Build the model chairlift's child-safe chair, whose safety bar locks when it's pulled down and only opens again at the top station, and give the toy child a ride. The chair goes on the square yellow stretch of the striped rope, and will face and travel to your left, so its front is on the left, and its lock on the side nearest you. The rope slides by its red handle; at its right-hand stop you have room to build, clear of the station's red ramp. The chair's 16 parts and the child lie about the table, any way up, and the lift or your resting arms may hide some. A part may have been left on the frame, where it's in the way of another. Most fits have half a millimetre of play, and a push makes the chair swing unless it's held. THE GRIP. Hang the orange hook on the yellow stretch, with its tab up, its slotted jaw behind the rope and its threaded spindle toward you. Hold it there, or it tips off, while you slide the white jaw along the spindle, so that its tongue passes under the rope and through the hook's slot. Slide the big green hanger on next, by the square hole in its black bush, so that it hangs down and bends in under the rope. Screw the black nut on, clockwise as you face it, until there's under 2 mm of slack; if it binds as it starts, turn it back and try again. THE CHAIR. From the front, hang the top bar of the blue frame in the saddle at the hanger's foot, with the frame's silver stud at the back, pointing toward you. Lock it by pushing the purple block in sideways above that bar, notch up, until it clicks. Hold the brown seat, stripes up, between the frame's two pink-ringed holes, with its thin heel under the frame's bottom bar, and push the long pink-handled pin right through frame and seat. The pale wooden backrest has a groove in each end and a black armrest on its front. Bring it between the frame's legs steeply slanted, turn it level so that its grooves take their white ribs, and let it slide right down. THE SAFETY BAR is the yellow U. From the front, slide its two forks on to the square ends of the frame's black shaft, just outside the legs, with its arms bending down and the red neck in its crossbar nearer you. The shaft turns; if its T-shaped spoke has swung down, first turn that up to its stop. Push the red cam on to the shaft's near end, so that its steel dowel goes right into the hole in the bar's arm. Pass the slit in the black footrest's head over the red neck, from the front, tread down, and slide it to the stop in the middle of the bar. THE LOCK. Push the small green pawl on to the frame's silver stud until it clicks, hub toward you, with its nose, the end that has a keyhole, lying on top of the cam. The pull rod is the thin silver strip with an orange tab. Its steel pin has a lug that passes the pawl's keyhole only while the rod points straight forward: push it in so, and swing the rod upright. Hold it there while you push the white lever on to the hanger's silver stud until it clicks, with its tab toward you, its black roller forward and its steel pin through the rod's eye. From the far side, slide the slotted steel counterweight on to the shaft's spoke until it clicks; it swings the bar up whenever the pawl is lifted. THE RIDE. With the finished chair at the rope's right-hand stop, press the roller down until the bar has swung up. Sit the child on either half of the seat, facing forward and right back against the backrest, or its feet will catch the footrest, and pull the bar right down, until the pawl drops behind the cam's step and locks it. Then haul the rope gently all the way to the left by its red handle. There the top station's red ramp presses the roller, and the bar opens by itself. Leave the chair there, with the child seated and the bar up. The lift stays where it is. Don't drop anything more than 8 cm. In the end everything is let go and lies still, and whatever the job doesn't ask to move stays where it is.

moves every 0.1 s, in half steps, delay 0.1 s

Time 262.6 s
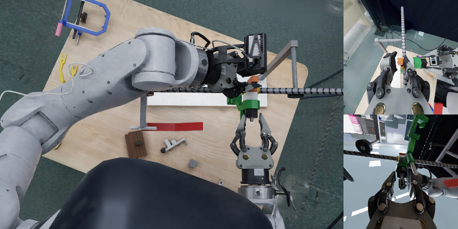C581 R544682282500504600401516499036e526685142 L548676298586551499498501400023e426679275

L500500506
L500500506
L500500506
L498500507
L498500507
L500500506
L500502506
L498502507
L498500507
L498500507
L498500507
L498500507
L498500507
L499500504
L499500504
L499500504
L499500504
L499500504
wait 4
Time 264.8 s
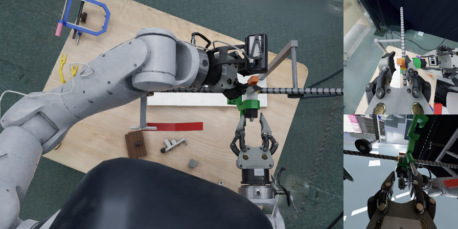C581 R544682282499504600401516499034e526684140 L548676299586551500499501400023e425678275

R499498480 L480490501
R500498459 L461478502
R505508441496502501500 L442464499487496497500
R509518433494504502500 L431460497474494494500
R521552430491508504500 L411454501452484490500
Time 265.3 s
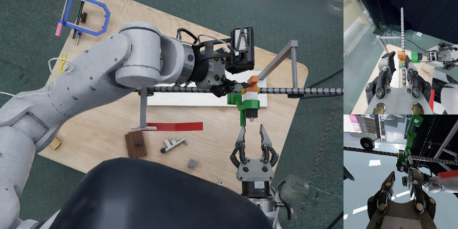C581 R544682272500504600401515499034e526677133 L538670299587550497501492400023e419679273

R532582432486514508500 L398452504435476488500
R541610437480516509500 L387452503431474489500
R545618443478518510500 L381450504431472489500
R546622449476520510500 L379450505433470491500
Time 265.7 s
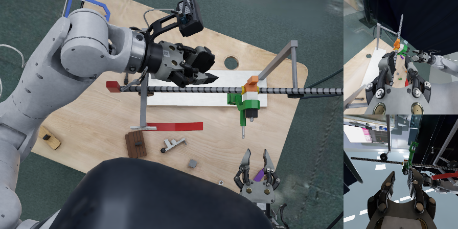C581 R551701260509514599401510508034e523669127 L516659299591539491516445418023e405680267

R546622453476522512500 L378454507434470493500e411486453
R542622454473524515500e459504519 L382474525439462506500e404468465
R538624455468528519500e451508525 L387498544445456519500
R533620458459534523500 L409526555452450521504
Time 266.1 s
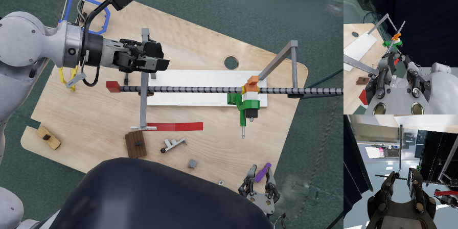C581 R559725251521535591403502522034e517669129 L492654304592539498535416458023e391677259

R527620460451538525500 L426550565455446524500e449470480
R514602467449540528500 L435568567455444526500e456470489
R504588474449540528500 L437574568456444528500
R500568485457534526500 L443582565461444531500
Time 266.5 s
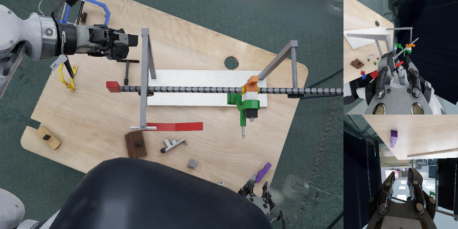C581 R563749242533571562413498548034e509674138 L478665318580557519557418507027e380667258

R500556492464528522500e512548546 L442592561463446541500
R503540495475520515500e532544527 L434618563463438555500e437270568
R502530499482512509500 L412638575461426570500e487280592
R502516499491508504500 L384660586462418576505e520326592
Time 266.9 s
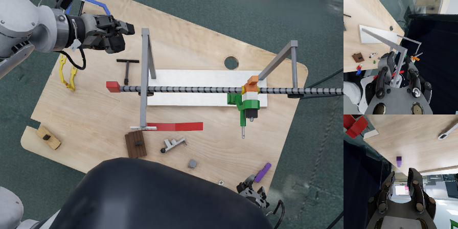C581 R563759240531586540421500562034e509680145 L478675325566572523565430530027e372647266

R501504504e526510495 L355682600462408582505e545368592
Re531508486 L328702609464404584500e555406585
L314712611466406583500e565438582
L318708602470416574500e569466573
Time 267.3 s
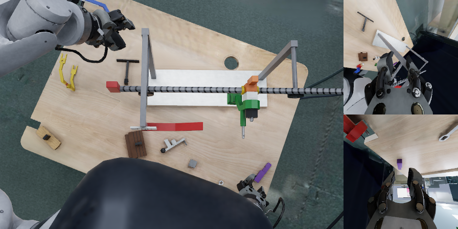C581 R563759240531586539422500563034e513683145 L468697336538588527564454561031e377636277

L338690586476430560500e568494563
Re517502493 L385652565485450537500
Re518504491 L432622547490466517500
L446614539490472511500
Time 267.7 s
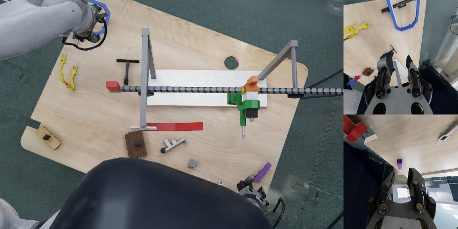C581 R563759240531586539423500563034e514683145 L444727351502597523544478587031e389637286

L443614536492472510500
L452596531494476510500
L459584523494480508500
L472562518495484505500
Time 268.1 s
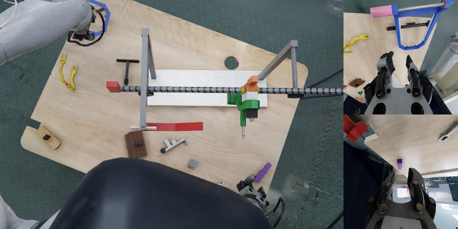C581 R563759240531586539422500563034e515683144 L435746359493598519529484594031e398645290

L476550512495488505500
L489528505497494503500
L495512497e510496506
L498504494e501492504
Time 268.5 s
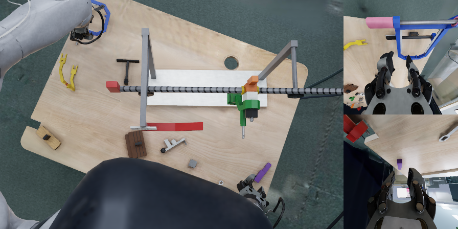C581 R563759240531586539422500563034e515683144 L431752360490598516524487596031e404648291

hold
L503502497
L503502497
L501502498
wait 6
L503518503
L502536508
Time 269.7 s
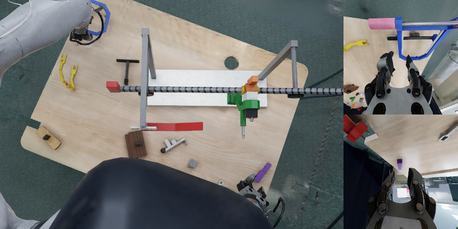C581 R563759240531586539422500563034e515683144 L432753361490598516524486596031e406649292

L496546507
L489544507
L489538505
L488532503
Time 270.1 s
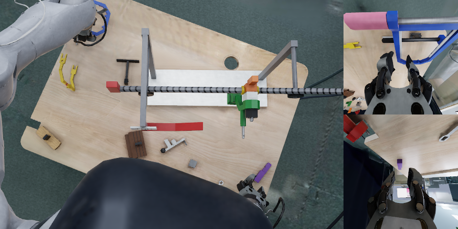C581 R563759240531586539422500563034e515683144 L432761362490598516525487596031e412652292

L492520500501500502468
L494508500501500502468
L496502499501500502480
L496502499501500502486
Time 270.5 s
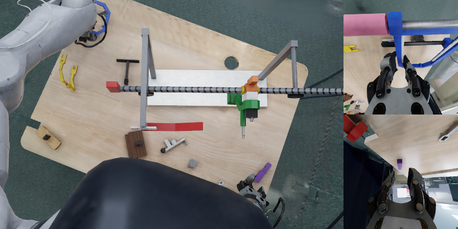C581 R563759240531586539422500563034e515683144 L431763363490598517525486596014e415654292

L496502499500500500486
L496502499500500500486
L496492499
L496482499
